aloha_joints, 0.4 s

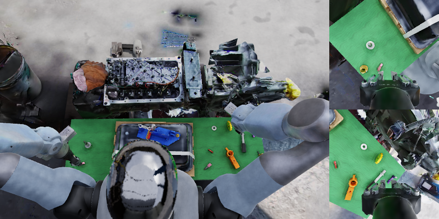R joints -92 -58 23 124 103 -29 12, 368 -403 614, 21 -29 -93, 70 -63 35, 17. L joints 78 45 5 -134 -93 21 7, 164 350 568, -8 -11 -99, -58 -81 14, 24. Camera -28 -38 1726, 38 1 -92, 6 -100 1
[1.357, 0.784, 0.090, -2.347, -1.622, 0.359, 0.128, 0.23, -1.600, -1.009, 0.395, 2.164, 1.796, -0.503, 0.210, 0.17]

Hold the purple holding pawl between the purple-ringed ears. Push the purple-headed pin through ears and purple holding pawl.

[1.386, 0.784, 0.151, -2.348, -1.659, 0.336, 0.045, 0.23, -1.537, -0.867, 0.231, 2.194, 1.869, -0.298, 0.341, 0.17]
